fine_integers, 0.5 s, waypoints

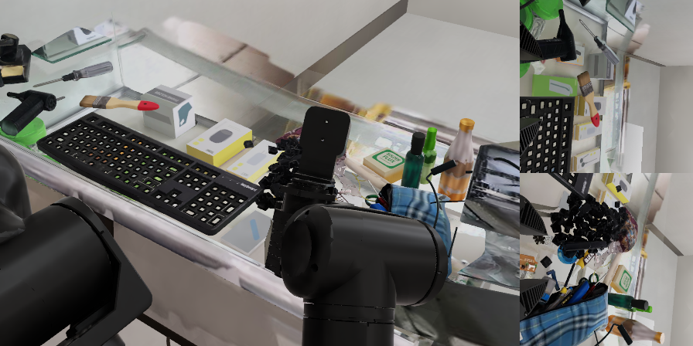R 424 -268 133, 77 27 -58, 31 -95 -3, 45. L 373 386 157, 86 -2 -51, 0 -100 4, 60. Camera -152 -551 667, 67 45 -59, 56 -83 0
42392,-26818,13270,-26167,-3995,-13412,4526,37323,38600,15721,27006,317,15388,6044

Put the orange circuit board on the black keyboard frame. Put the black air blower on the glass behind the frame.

44343,-27910,7770,-30769,-1854,-4175,4415,41161,43627,9721,30205,4614,10957,5975
